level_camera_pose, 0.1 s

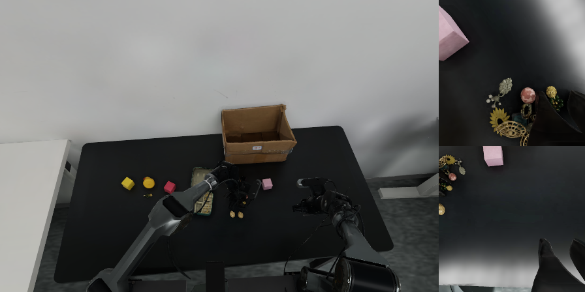R 318 900 337, -3 96 29, 99 0 10, 26. L 102 1037 412, 30 94 -15, -41 -2 -91, 27. Camera 1050, 1 83 55, 100 -1 0
R580725334497596529599500510026 L526759353530594485459498409027

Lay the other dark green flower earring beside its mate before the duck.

R580725334497596529599500510025 L525759353529594484459498409020
